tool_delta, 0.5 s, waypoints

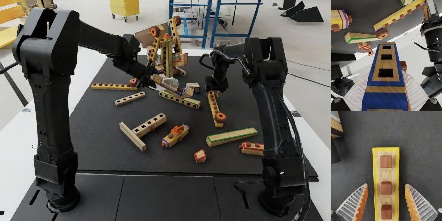R 244 519 750, 1 97 24, 100 0 -3, 47. L -8 369 598, 85 52 -2, 27 -41 87, 31. Camera 557, 0 64 77, 100 -1 0

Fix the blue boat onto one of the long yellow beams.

R502499521500501500499 L500500500500500500489
